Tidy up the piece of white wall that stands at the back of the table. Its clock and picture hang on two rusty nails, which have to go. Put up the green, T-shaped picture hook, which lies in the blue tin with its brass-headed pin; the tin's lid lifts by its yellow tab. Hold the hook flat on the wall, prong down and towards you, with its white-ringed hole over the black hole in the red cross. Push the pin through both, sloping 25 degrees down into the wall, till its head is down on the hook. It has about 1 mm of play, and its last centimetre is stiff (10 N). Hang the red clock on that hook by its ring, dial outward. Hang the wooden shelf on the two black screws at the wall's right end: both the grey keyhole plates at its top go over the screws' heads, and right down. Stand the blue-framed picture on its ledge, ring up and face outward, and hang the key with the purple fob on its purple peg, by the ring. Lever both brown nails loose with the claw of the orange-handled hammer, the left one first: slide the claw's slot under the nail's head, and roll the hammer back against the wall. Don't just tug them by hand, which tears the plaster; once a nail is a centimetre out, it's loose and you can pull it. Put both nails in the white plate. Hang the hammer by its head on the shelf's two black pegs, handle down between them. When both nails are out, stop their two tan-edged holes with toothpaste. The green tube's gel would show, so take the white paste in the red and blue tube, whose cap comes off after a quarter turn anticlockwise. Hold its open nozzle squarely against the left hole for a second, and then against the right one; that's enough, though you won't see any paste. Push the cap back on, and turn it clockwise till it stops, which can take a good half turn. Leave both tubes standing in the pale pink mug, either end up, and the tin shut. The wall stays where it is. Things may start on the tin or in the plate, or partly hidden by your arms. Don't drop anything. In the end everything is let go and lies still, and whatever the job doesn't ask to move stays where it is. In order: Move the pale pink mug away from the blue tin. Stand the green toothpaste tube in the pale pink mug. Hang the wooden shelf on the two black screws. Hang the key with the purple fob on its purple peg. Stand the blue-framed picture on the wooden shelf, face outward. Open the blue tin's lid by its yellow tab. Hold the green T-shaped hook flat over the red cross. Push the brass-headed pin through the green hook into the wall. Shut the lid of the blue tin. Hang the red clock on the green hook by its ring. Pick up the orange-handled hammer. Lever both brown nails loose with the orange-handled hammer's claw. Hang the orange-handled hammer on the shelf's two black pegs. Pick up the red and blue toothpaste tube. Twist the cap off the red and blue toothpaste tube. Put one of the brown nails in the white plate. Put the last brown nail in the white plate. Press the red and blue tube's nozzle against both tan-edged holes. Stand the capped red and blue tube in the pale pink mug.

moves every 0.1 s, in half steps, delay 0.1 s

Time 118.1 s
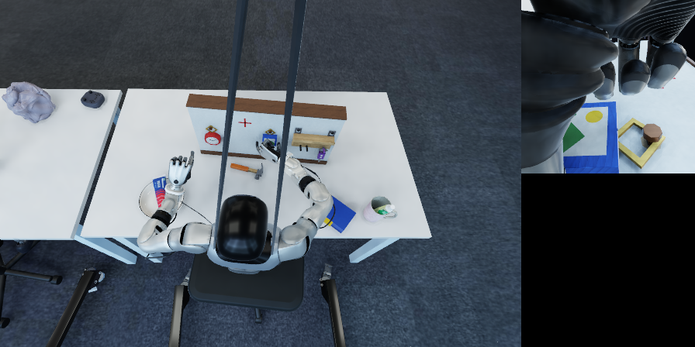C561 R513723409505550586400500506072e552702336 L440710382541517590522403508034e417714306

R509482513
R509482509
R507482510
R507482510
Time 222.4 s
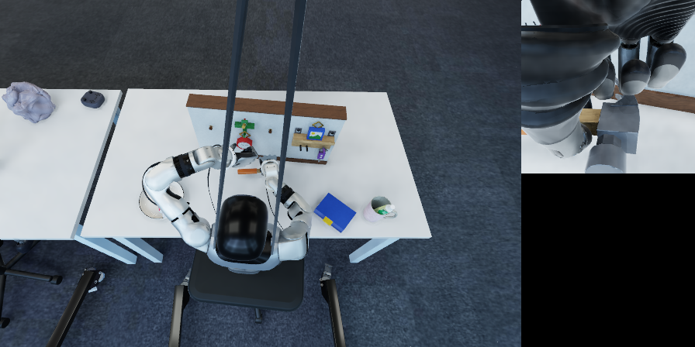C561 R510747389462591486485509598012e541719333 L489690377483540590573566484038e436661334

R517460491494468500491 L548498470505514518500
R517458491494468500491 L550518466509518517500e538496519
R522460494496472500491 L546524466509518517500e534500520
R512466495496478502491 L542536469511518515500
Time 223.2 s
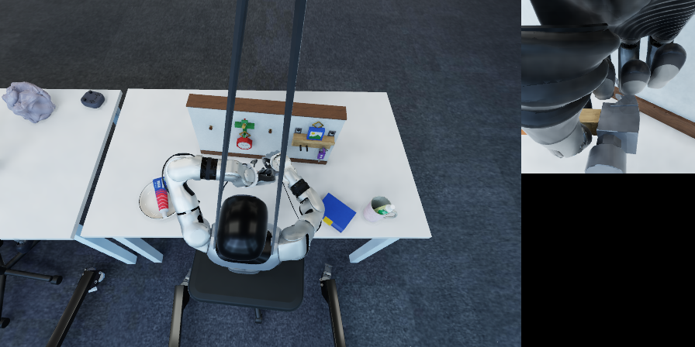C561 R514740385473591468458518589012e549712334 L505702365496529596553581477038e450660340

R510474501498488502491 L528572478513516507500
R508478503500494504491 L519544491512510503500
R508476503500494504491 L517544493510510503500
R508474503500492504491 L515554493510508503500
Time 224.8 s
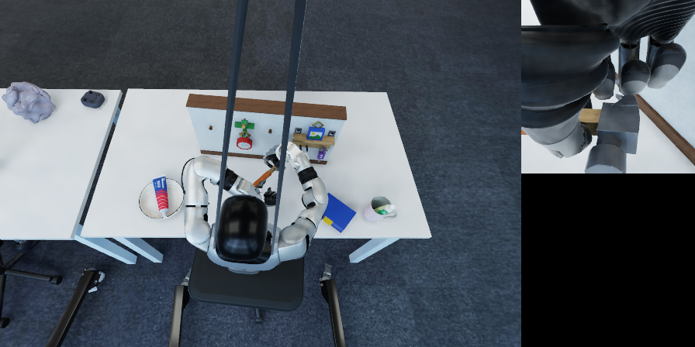C561 R518730382496587451429532563012e549701338 L510722359507522597545586477038e461673348

R498470494496480502490 L504496504
R496472494496482502490 L502496504
R496476496496486504490 L502496504
R496476496496486504490 L504496504
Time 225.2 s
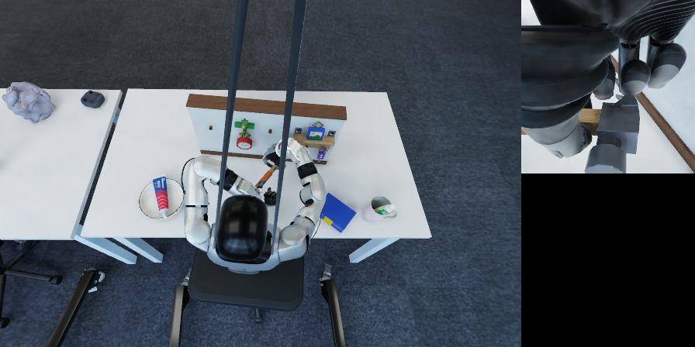C561 R518727381503585448424536554012e547698340 L510722359507522597545586477038e461673348

R494474496496484504490 L504496504
R494476498498486504490 L504496504
R496482498498492506490 L502496504
R498486500500498506490 L502496504
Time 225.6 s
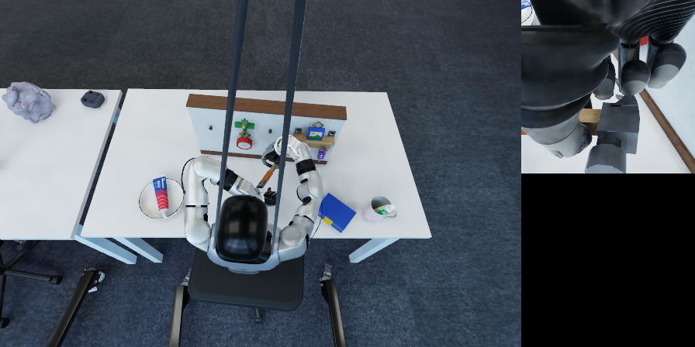C561 R518725380509584446420538546012e544696341 L510722359507522597545586477038e461673348

R496486502501500508490 L502496504
R496486502503502508490 L504496504
R496486502503502508490 L502496504
R496486502503500508490 L502496504
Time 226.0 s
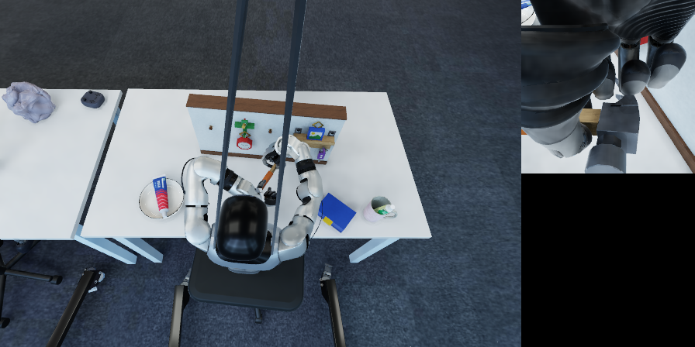C561 R518725380509584446420538546012e544695341 L510722359507522597545586478038e461673348

R496488502501500508490 L502498502
R496488502501502508490 L502498502
R494486502503502508490 L502498502
R494486502503500508490 L502498502
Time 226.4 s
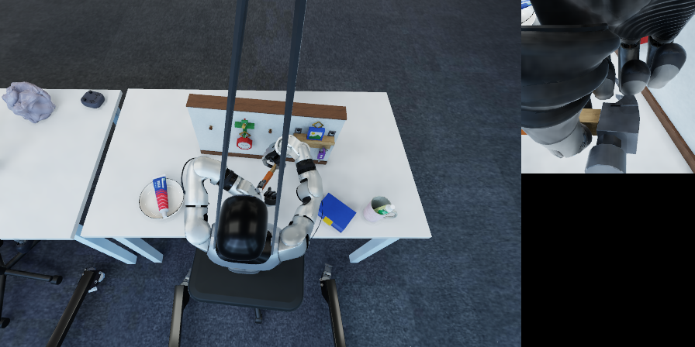C561 R518725380509583446420538546012e544695341 L511722359507522597545586478038e461673348

R496486502502500506490 L502498502
R496486504502502506490
R496486504503502508490 L502498502
R496486504503502508490
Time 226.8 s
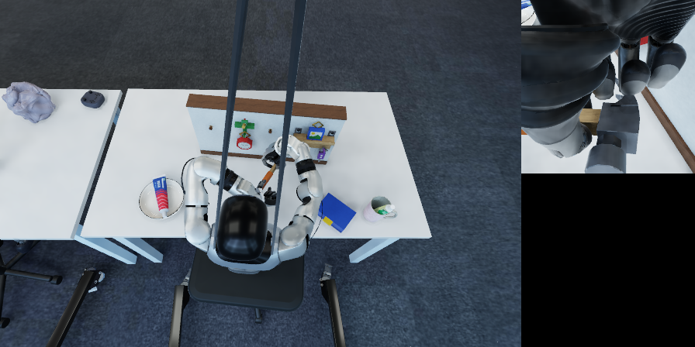C561 R518725380509584446420538546012e544695341 L511722359507521597545586478038e461673348

R496486502503500508490
R496486504503500508490
R496486504503502508490
R496486504503502508490
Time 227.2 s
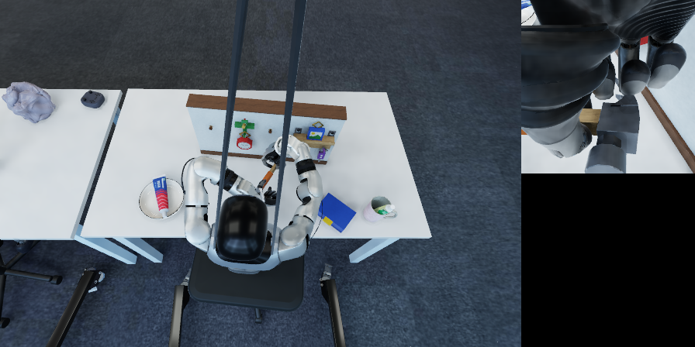C561 R518725380509583446420539546012e544695341 L511722359507521598545586478038e461673348

R496486502503502508490
R496486502503500508490
R496486502503500508490
R496486502503502508490
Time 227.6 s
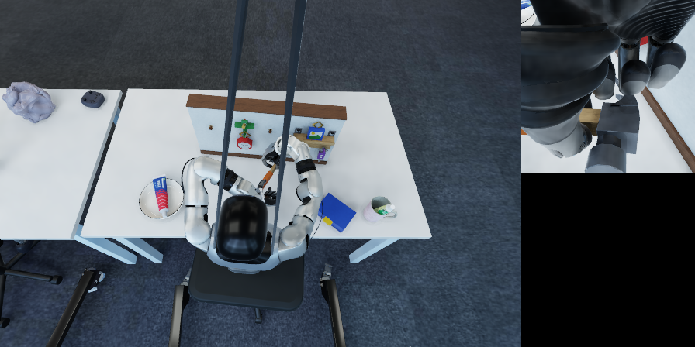C561 R518725380509584446420538546012e544695341 L511722359507521598545586478038e461673348

R496486504503502508490
R496486504503502508490
R496488502503502508490
R496486502503502508490
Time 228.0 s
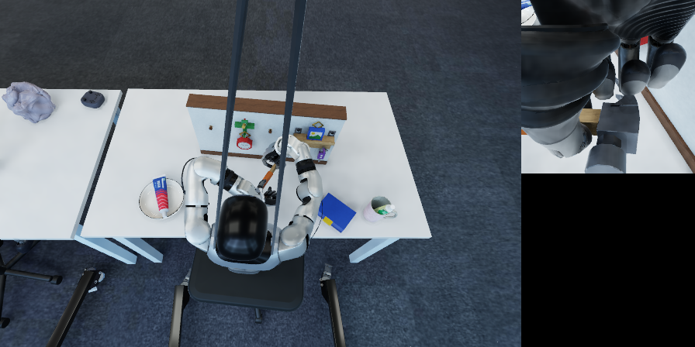C561 R518725380509584446420538546012e544695341 L511722359507521598545586478038e461673348

R496486502502500506490
R498486504502502506490
R498486504502502506490
R496486504503502508490
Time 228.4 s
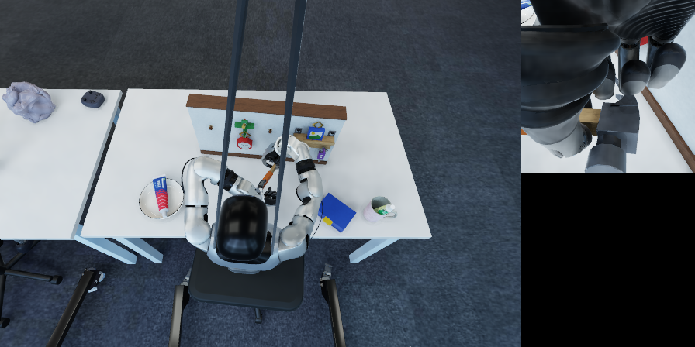C561 R518725380509584446420538546012e544695341 L511722359507521598545586478038e461673348

R496486504503502508490
R496486504503502508490
R496486504503500508490
R496486504503500508490
R496486504503502508490
R496486504503502508490
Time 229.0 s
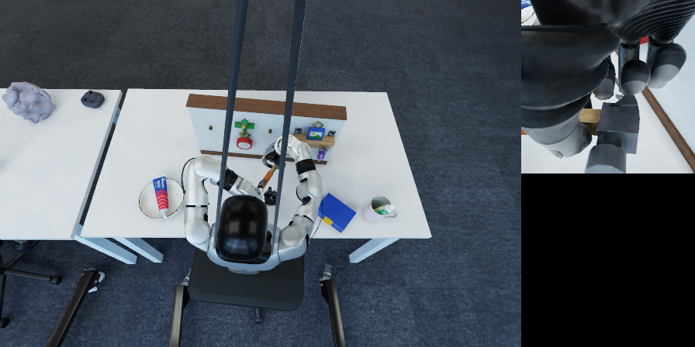C561 R518725380509583445420539546012e544695341 L511722359507521598545586478038e461673348

R494486504505502508490
R494486502505500508490
R496486502505500508490
R498486504502502506490
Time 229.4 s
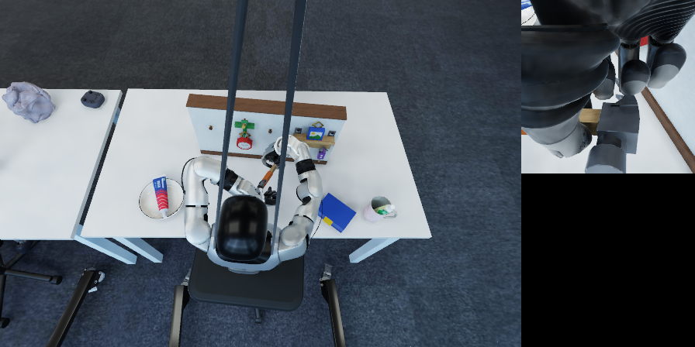C561 R517725380509584446419538545012e544695341 L511722359507521598545586478038e461673348

R498486504502502506490
R498488504502502506490
R498488504503502508490
R498488502503502508490
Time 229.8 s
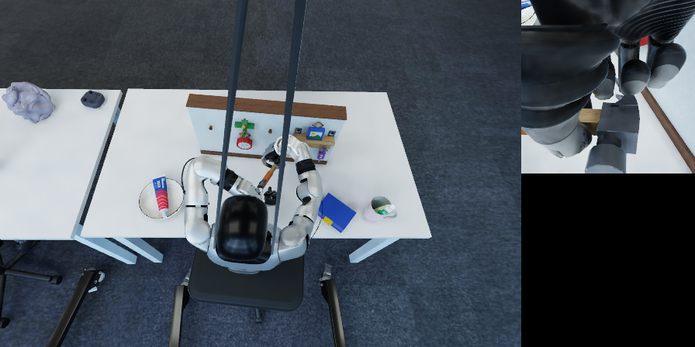C561 R518725380509584446420538546012e544695341 L511722359507521598545586478038e461673348

R498486502503502508490
R496486502503502508490
R496486504503502508490
R496488504503502508490
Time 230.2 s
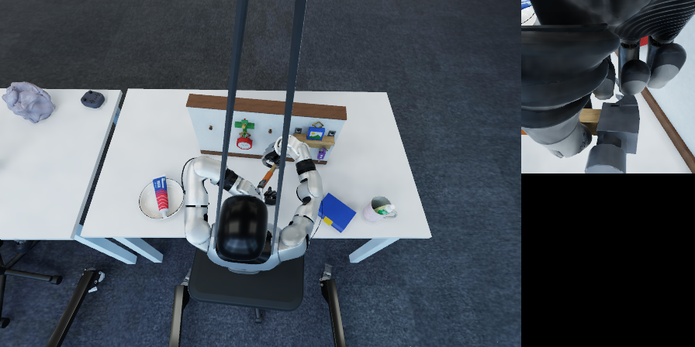C561 R518725380509584446420538546012e544696341 L511722359507521598545586478038e461673348

R498488504502502506490
R496488502502502506490
R498488502503502508490
R496486502503500508490
